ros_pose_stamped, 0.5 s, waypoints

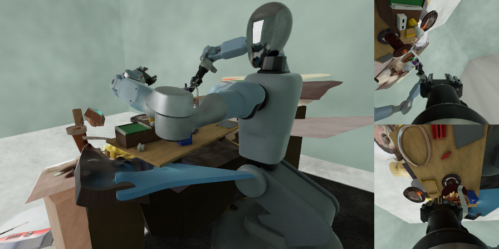R 573 -144 849, 26 49 -83, -93 35 -9, 14. L 509 215 998, 51 -85 11, 62 46 64, 51. Camera -327 901 1052, 63 -72 -29, -75 -66 -1
right_pose: {position: {x: 0.5732, y: -0.1441, z: 0.8486}, orientation: {x: -0.553, y: 0.780, z: 0.131, w: 0.262}}
right_gripper: {position: 0.0144}
left_pose: {position: {x: 0.5087, y: 0.2152, z: 0.9984}, orientation: {x: 0.507, y: 0.431, z: -0.125, w: 0.736}}
left_gripper: {position: 0.0506}

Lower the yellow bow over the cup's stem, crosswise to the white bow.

right_pose: {position: {x: 0.6318, y: -0.1107, z: 0.6575}, orientation: {x: -0.655, y: 0.727, z: 0.140, w: 0.154}}
right_gripper: {position: 0.0139}
left_pose: {position: {x: 0.5086, y: 0.2152, z: 0.9983}, orientation: {x: 0.507, y: 0.431, z: -0.125, w: 0.736}}
left_gripper: {position: 0.0507}
